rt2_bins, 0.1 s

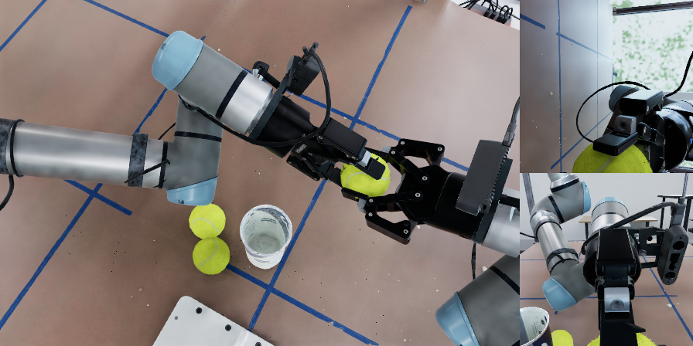R 382 -47 242, 2 94 -34, 100 -2 0, 65. L 378 -63 243, -2 -97 -26, 0 -26 97, 80. Camera 148 -15 771, 30 16 -94, 46 -89 0

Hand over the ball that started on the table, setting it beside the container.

0 125 120 125 126 128 128 180 129 143 132 128 128 128 0
